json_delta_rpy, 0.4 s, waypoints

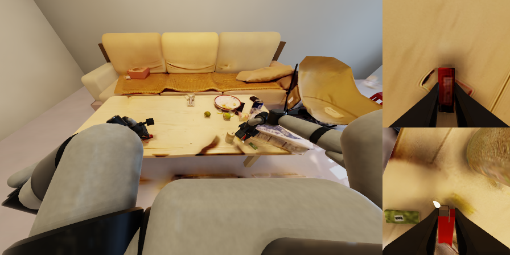R 493 -274 15, -4 7 -100, 82 57 0, 24. L 514 352 16, 15 -33 -93, -92 -40 -1, 21. Base. Camera 63 61 565, 69 0 -72, 0 -100 -1

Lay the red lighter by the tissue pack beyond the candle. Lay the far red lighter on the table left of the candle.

{"right": {"position": {"x": 1.6, "y": 7.1, "z": 16.5}, "rotation": {"roll": 0.4, "pitch": 0.4, "yaw": -1.9}, "grip": 0.16}, "left": {"position": {"x": -1.3, "y": 1.1, "z": 1.2}, "rotation": {"roll": 0.1, "pitch": 0.4, "yaw": 0.5}, "grip": 0.17}, "base": {"forward": -0.1, "left": 0.0, "turn_left": 0.0}}
